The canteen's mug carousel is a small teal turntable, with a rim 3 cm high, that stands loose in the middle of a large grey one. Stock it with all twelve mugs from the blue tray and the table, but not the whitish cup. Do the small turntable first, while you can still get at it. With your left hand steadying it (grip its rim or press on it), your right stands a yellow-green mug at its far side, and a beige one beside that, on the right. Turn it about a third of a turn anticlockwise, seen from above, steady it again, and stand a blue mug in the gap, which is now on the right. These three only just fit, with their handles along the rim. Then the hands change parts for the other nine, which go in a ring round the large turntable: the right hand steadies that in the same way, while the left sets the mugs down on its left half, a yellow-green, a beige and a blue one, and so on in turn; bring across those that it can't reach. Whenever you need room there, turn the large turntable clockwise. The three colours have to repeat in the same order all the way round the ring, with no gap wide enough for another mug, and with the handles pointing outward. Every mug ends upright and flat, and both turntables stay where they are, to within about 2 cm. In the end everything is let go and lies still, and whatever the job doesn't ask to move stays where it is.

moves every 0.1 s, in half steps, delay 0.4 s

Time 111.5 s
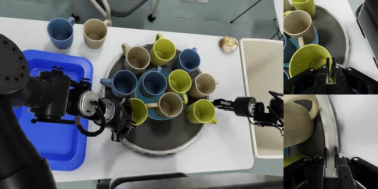C572 R622713293454587519587548490015e659610242 L536680266560579490520498598008e463579270

L494548498508500500493
L498548494
L498540496
L498530494
L498516496498500502518
L498506496498500502518
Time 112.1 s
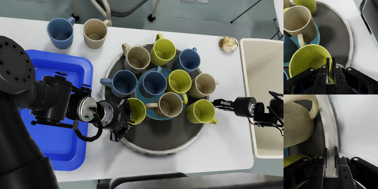C572 R622713292454587519587548490015e659610242 L536687267560580495521491597008e464583271

L498502498500500500515
hold
hold
L496502498
hold
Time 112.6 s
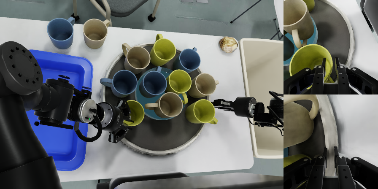C572 R622713292454587519587548490015e659610242 L536691267560580494521492597023e466588271

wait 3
L500474500
L500450500
L496442526498482502500
L491444544496464504500
L479464589496450504500
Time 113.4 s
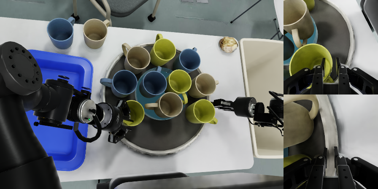C572 R622713292454587519587548490015e659610242 L536691266560580494521492597025e465587271

L468480626494442506500
L457494648496442506500
L459496646498448504500
L457502646500452504500
L459506640498454504500e508528506
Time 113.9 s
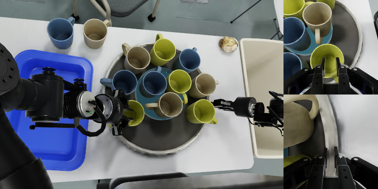C572 R622713292454587519587548490015e659610242 L533680278558582506493498600025e460579268

L464510626498458504500e513534509
L467512610498462504500
L479512579498472502500
L491508558500480502500
L496506526498490502500
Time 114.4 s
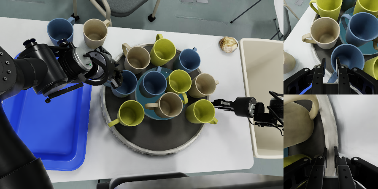C572 R622713292454587519587548490015e659610242 L522680315546584528449499586025e460581269

L504500508
L504500500
L504498502
hold
hold
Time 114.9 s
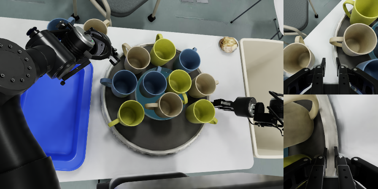C572 R622713292454587519587548490015e659610242 L517682331538586536433498574025e465586271

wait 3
L493506524500488500500
L487512549500476500500
L480520573500462504500
L477526585500452504500
L489536557498464502500
L499546524498478502500
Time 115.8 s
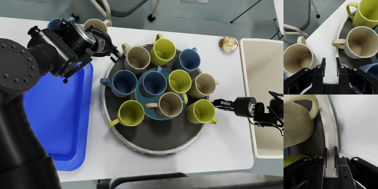C572 R622713292454587519587548490015e659610242 L516682335536585538429499570025e467588271

L504552504498490502500
L502552496
L502546494
L502536496
L502520496500500500475
